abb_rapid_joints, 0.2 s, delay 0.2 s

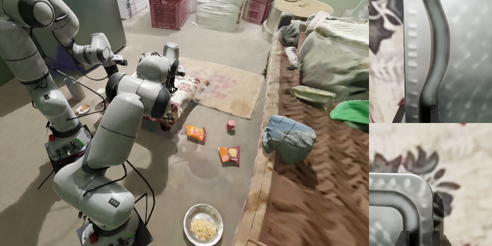R joints 25 54 19 -69 -8 122 22, 583 224 178, -7 13 -99, 32 -94 -14, 23. L joints 4 2 27 -151 -19 150 27, 369 475 179, 5 -14 -99, 32 -93 15, 24. Camera 73 -608 1008, 41 52 -75, 79 -62 0
T_ROB_R: MoveAbsJ [25.3,53.8,19.4,-68.8,-8.4,122.1,21.5], vmax, fine, tool0;
T_ROB_R: g_MoveTo 23.4;
T_ROB_L: MoveAbsJ [3.8,2.4,26.8,-150.7,-18.9,149.7,27.4], vmax, fine, tool0;
T_ROB_L: g_MoveTo 23.8;

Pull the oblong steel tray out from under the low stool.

T_ROB_R: MoveAbsJ [25.2,51.8,19.9,-68.8,-7.9,120.2,21.5], vmax, fine, tool0;
T_ROB_R: g_MoveTo 2.2;
T_ROB_L: MoveAbsJ [4.5,-2.3,27.8,-151.2,-14.1,146.1,23.8], vmax, fine, tool0;
T_ROB_L: g_MoveTo 2.3;
